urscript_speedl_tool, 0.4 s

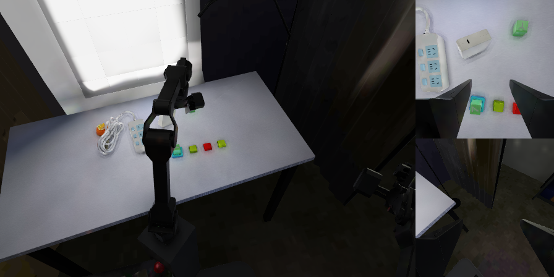R 475 590 306, 44 65 62, 82 -1 -57, 86. L -117 731 724, -14 96 25, 95 6 30, 56. Camera 864, 0 78 63, 100 0 0

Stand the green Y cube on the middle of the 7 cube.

speedl(in_tool([0.000, 0.000, 0.000, 0.00, 0.00, 0.00]), a=5) # right
rq_move(0) # right
speedl(in_tool([0.116, 0.086, 0.097, 0.06, 0.41, -0.17]), a=5) # left
rq_move(89) # left
